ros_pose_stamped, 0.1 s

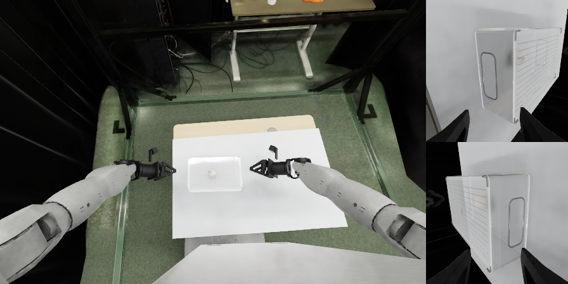R 420 -132 107, 14 82 -56, -1 -56 -83, 49. L 422 252 103, 10 -77 -63, -5 -63 77, 48. Base. Camera 159 56 1043, 40 0 -92, -3 -100 -1
right_pose: {position: {x: 0.4200, y: -0.1322, z: 0.1067}, orientation: {x: -0.881, y: 0.040, z: -0.060, w: 0.467}}
right_gripper: {position: 0.0492}
left_pose: {position: {x: 0.4218, y: 0.2519, z: 0.1033}, orientation: {x: 0.902, y: 0.000, z: 0.053, w: 0.428}}
left_gripper: {position: 0.0484}
base: {forward: 0.0000, left: 0.0000, turn_left: 0.000}

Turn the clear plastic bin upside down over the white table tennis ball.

right_pose: {position: {x: 0.4214, y: -0.1459, z: 0.1185}, orientation: {x: -0.885, y: 0.043, z: -0.063, w: 0.458}}
right_gripper: {position: 0.0497}
left_pose: {position: {x: 0.4292, y: 0.2612, z: 0.1245}, orientation: {x: 0.902, y: 0.006, z: 0.061, w: 0.428}}
left_gripper: {position: 0.0499}
base: {forward: 0.0000, left: -0.0001, turn_left: 0.000}
